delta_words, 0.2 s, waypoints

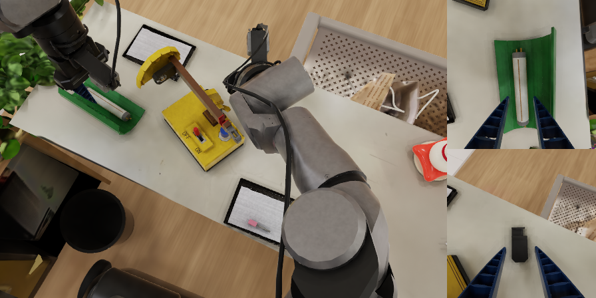R 67 712 377, -2 84 54, 100 -1 5, 42. L -288 703 346, 14 96 -25, -58 -12 -80, 36. Camera 758, 0 96 29, 100 0 0

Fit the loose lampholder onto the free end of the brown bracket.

R left 2 down 19 away 8 close 1 L right 0 tipaway 0 open 1
